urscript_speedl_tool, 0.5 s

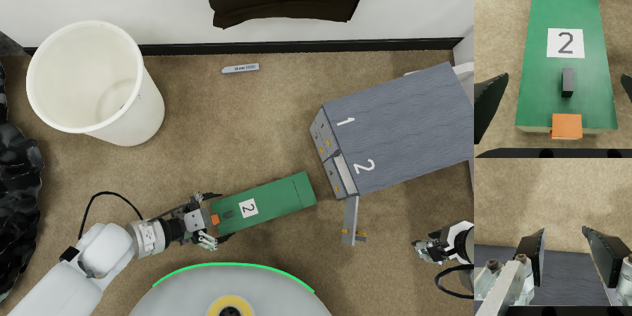R 328 671 -44, 0 100 -1, -92 0 -39, 40. L -80 785 11, 73 64 24, 33 -1 -95, 99. Camera 860, -7 98 19, 100 7 0

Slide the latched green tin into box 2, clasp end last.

speedl(in_tool([0.000, 0.000, 0.000, 0.00, 0.00, 0.00]), a=5) # right
rq_move(154) # right
speedl(in_tool([-0.009, 0.000, -0.015, -0.01, -0.13, 0.00]), a=5) # left
rq_move(0) # left
